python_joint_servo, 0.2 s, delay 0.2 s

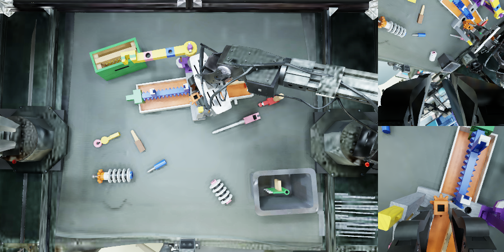R joints -22 15 7 13 56 128, 122 -23 91, -11 23 -97, 90 43 0, 22. L joints 2 -63 32 -1 77 -136, 2 300 329, 0 -68 -73, 74 -50 46, 27. Camera -5 -7 717, 7 1 -100, 1 -100 0
right.servo_j([-0.381, 0.269, 0.121, 0.228, 0.982, 2.236])
right.gripper.move(0.022)
left.servo_j([0.034, -1.102, 0.555, -0.020, 1.350, -2.368])
left.gripper.move(0.027)

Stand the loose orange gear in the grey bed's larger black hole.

right.servo_j([-0.393, 0.283, 0.127, 0.232, 0.969, 2.230])
right.gripper.move(0.000)
left.gripper.move(0.028)
